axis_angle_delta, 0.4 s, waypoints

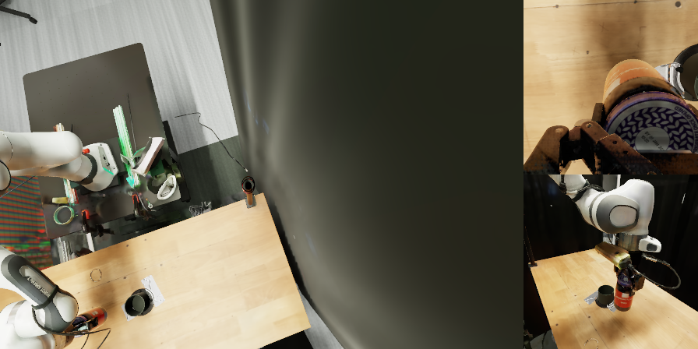R 578 -52 172, -3 -1 -100, 0 100 -1, 72. Camera 492 629 1258, -23 7 -97, 28 96 0

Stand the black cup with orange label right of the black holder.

position: 0.3 -2.1 -5.4; rotation: 0.07 -0.99 -0.12 1.5; gripper: 5.3
